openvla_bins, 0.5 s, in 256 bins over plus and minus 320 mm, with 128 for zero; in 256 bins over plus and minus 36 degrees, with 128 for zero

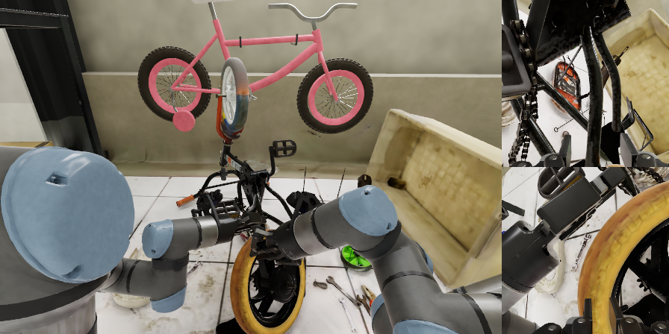R 17 204 605, -55 46 70, 79 56 25, 19. L 19 165 758, 73 4 69, 61 -48 -62, 48. Camera 705, 0 -89 -45

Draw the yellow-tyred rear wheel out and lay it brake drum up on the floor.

126 131 130 139 133 132 144 123 124 119 128 128 128 140
